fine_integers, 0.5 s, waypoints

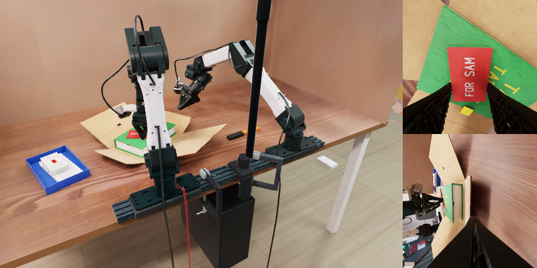R 449 -7 62, -15 78 -61, 34 -54 -77, 0. L 312 206 57, 5 9 -99, 87 -49 0, 59. Camera -592 453 565, 76 -42 -49, -48 -88 0
44893,-735,6194,-21790,-4738,-272,0,31203,20579,5749,-26594,-15599,-1336,5868

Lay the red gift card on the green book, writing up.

44897,-716,6217,-21806,-4738,-291,0,31035,20662,7705,-26547,-15560,-1339,8732
